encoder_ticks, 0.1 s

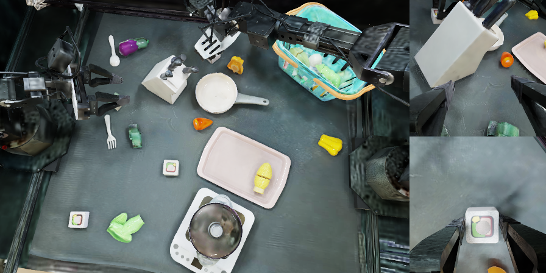R joints -31 37 -15 -5 45 13, 306 28 28, 24 29 -93, 76 -65 -1, 36. L joints 25 -44 82 6 -16 -25, 108 223 125, 35 -85 -40, -81 -49 33, 62. Camera -139 -1 699, 26 2 -96, 12 -99 1
1692,2472,1877,1995,2564,2200,36,2333,1546,2984,2117,1860,1763,62

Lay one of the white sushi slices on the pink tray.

1693,2466,1868,1998,2590,2197,25,2333,1546,2984,2117,1860,1763,62
